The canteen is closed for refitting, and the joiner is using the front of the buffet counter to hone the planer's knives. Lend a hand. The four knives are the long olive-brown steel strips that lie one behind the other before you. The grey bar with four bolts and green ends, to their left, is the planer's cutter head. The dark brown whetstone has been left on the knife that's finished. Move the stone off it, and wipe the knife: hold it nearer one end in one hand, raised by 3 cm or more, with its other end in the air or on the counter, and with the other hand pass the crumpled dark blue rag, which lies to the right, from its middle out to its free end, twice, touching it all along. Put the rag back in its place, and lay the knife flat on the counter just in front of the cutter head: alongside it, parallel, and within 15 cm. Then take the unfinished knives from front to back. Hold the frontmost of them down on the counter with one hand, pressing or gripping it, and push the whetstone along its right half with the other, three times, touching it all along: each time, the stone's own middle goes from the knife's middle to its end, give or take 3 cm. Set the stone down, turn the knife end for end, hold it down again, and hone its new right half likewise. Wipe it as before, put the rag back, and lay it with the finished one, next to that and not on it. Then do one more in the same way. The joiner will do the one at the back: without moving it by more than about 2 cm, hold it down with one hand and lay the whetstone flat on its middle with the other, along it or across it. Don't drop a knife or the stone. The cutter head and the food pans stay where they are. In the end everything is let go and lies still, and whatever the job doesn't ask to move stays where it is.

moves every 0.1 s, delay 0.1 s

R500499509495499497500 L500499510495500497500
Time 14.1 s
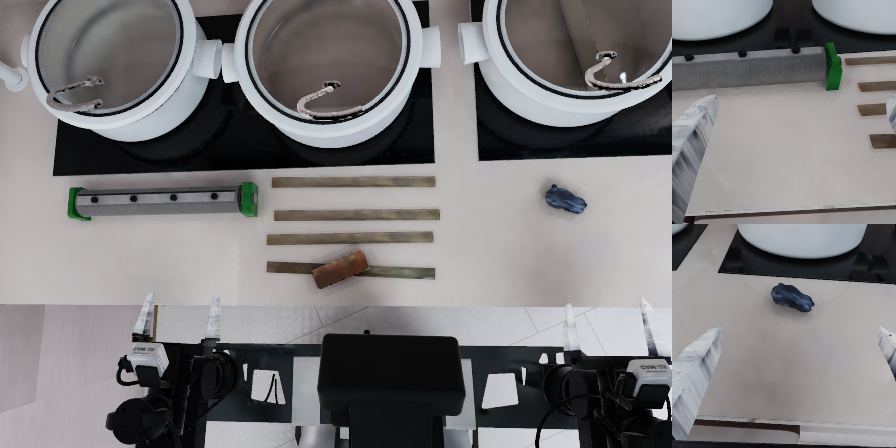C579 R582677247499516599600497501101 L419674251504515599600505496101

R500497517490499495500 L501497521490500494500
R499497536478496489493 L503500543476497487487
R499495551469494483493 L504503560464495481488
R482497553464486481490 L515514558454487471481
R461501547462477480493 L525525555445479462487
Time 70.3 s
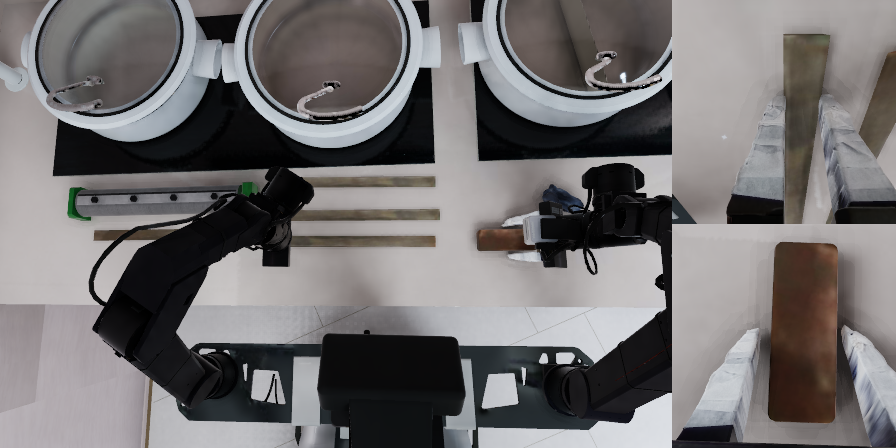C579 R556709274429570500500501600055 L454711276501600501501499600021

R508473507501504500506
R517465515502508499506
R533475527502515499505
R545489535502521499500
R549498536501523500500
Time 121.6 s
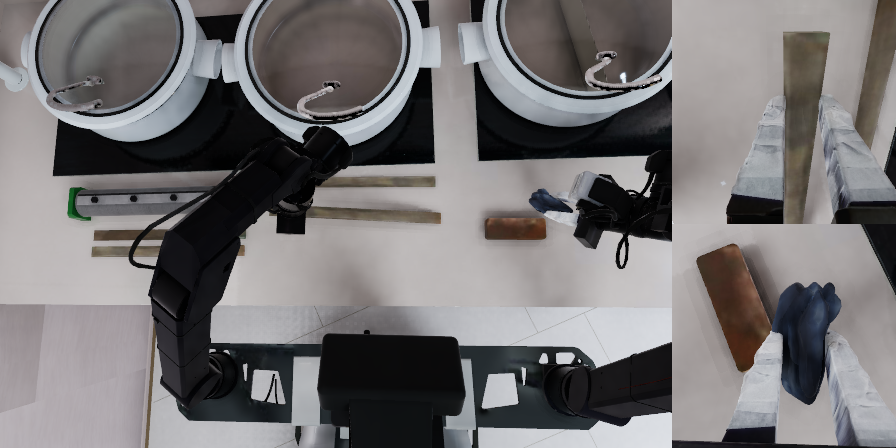C579 R570697289436571530543501590027 L458696288477597501503500600021

R465500497500488502490
R450501496500483503490
R437501494501480505490
R434501494502479507490
R432501494502482509490
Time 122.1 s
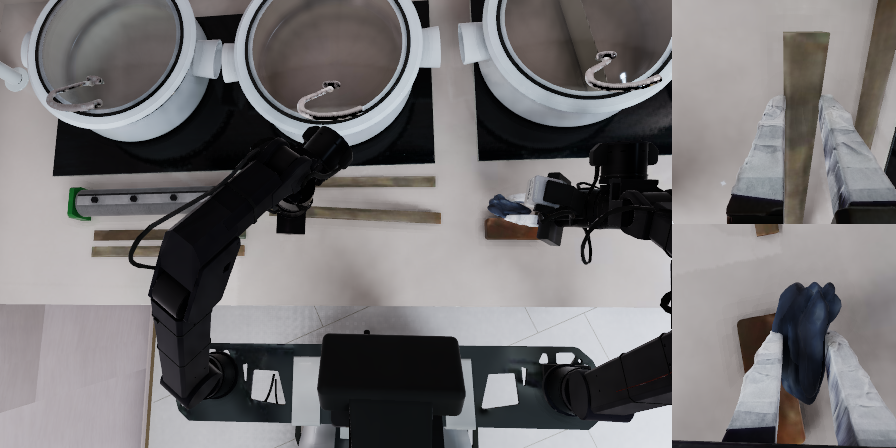C579 R546697287425566512517502599027 L458696288477597501503500600021

R433502496501486509490
R432502497502490510490
R432502498502494510490
R427497497502496506490
R422494495500497502490
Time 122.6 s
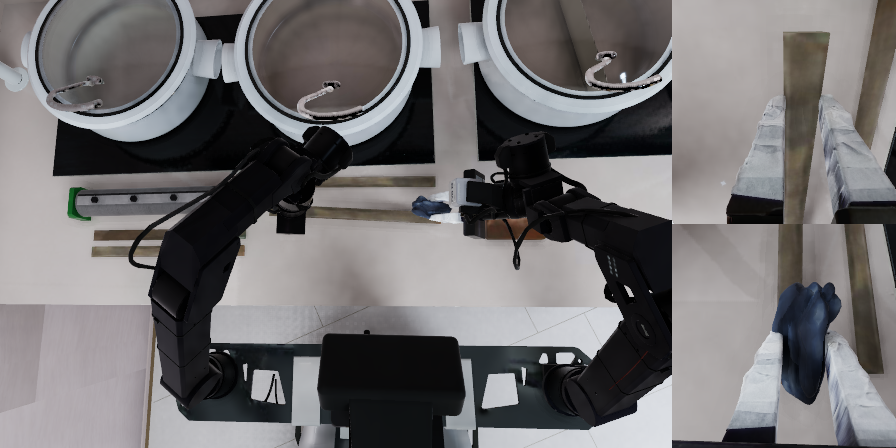C579 R514697287416554503505502600027 L458696288477597501503500600021

R425491497501497501490
R432492499503497501490
R452501500
R467508499
R484512500
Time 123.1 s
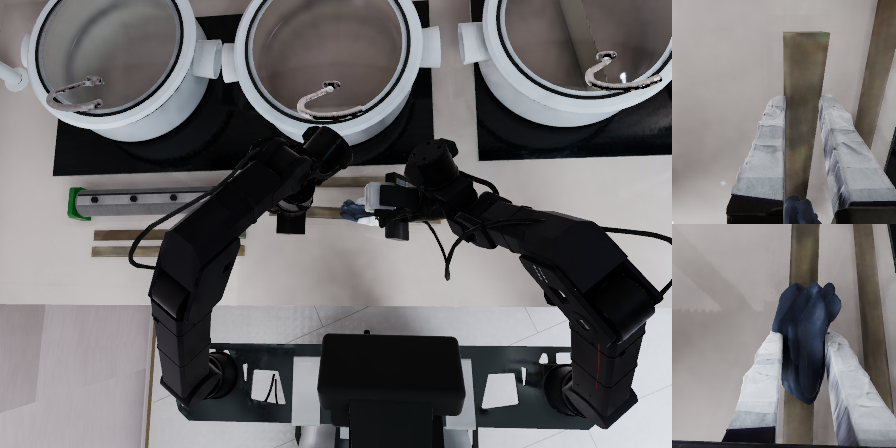C579 R486696287416554502503500600027 L458696288477597501503500600021

R492512499
R507513498
R518514497
R538518496497500498490
R554521499496501497490
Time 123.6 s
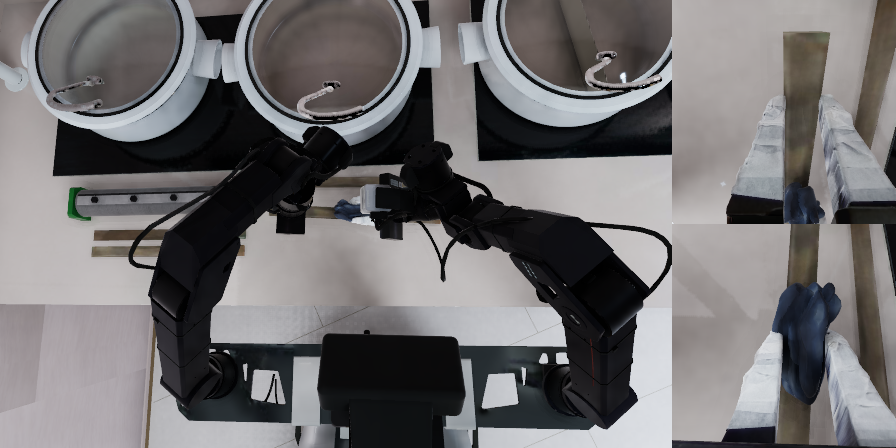C579 R487697287414550502500497600027 L458696288477597501503500600021

R562524500496503497490
R563523499497503497490
R563523497497502497490
R563523498496503496490
R556521498495503492490
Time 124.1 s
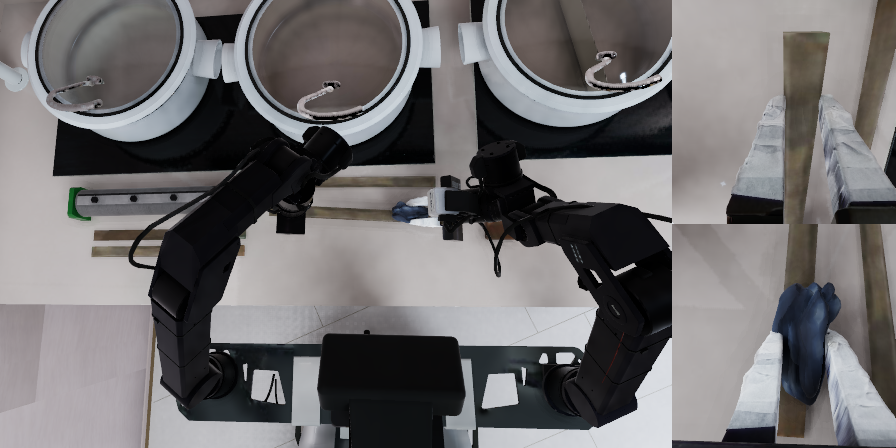C579 R517704287413550502500495600027 L458696288477597501503500600021

R550519497495503487490
R538515497495503486490
R531514499496503487490
R511502499497502496490
R495490499496503504490
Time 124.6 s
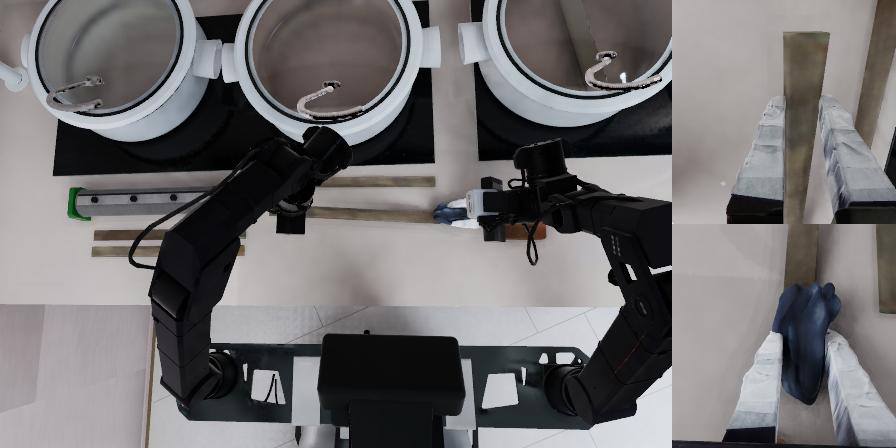C579 R531706286421561502500497600027 L458696288477597501503500600021

R466479499498501508490
R443473500501499509490
R425475497502497506490
R420480499502498502490
R424486499503497501490
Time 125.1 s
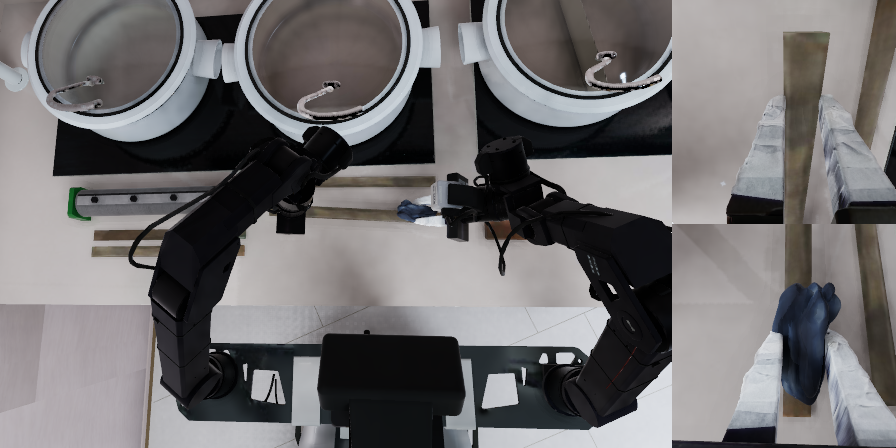C579 R506697287416554503505503600027 L458696288477597501503500600021

R432492498502497501490
R453502499
R468508499
R484512500
R491512500
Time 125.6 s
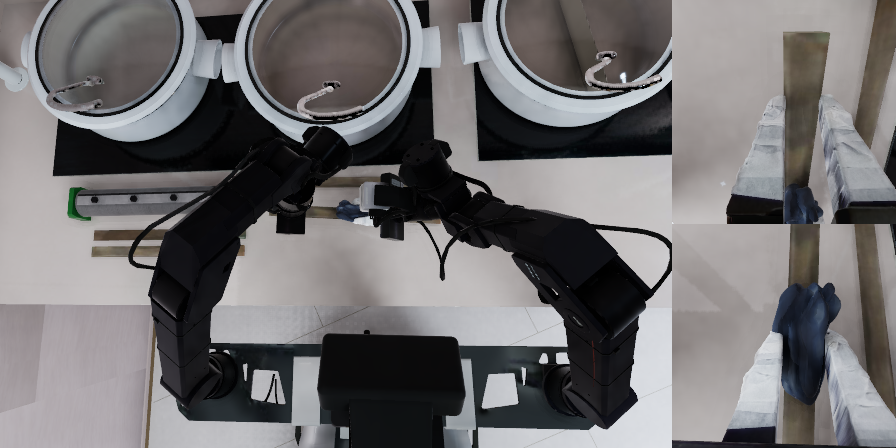C579 R485696288415553502503499600027 L458696289477597501503499600021

R506514498
R518515497
R539519496497500498490
R554522498497501497490
R563524499497503496490
